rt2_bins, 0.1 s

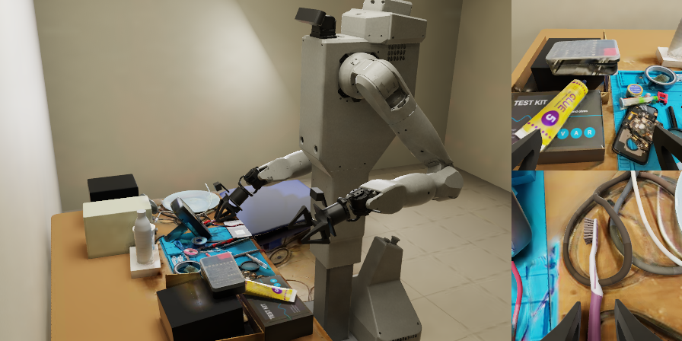R 471 -84 17, 75 3 -66, -10 -98 -15, 27. L 386 463 198, 95 -1 -33, 0 -100 1, 89. Camera 966 1697 884, -32 -88 -34, -94 34 0

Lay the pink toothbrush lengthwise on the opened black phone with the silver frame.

0 129 128 128 128 127 127 180 128 128 128 128 128 128 2
